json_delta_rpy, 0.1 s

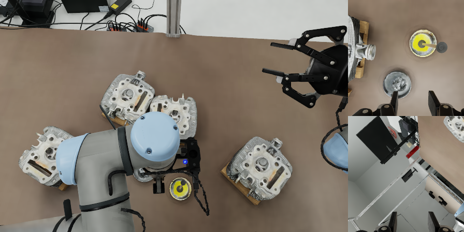R 476 -208 518, 36 91 -19, -70 13 -70, 44. L 319 0 205, 0 1 -100, -99 -11 0, 44. Camera 210 -29 846, 40 -1 -92, 4 -100 3

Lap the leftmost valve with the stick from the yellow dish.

{"left": {"position": {"x": -3.8, "y": -8.4, "z": 4.6}, "rotation": {"roll": 0.0, "pitch": -0.1, "yaw": 0.5}}}
